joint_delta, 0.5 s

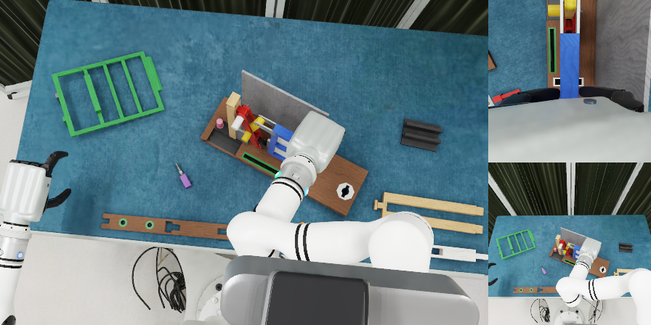R joints 104 -86 34 -94 52 102 -51, 446 -74 232, 11 21 -97, 92 -39 2, 19, tips -9 80 131, -8 124 137, -15 90 84, -33 89 79, -52 94 76. L joints -3 -67 -3 -88 92 86 3, 338 399 201, 52 -32 -79, 83 1 55, 73, tips -7 48 137, -7 138 145, 6 84 87, 23 85 82, 42 91 79. Camera 202 15 1118, 21 2 -98, 10 -99 0

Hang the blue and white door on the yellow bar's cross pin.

R500500500498500502502506t500501500i500500500m500500500r500500500 L500500500500500500500505t500501500i500499500
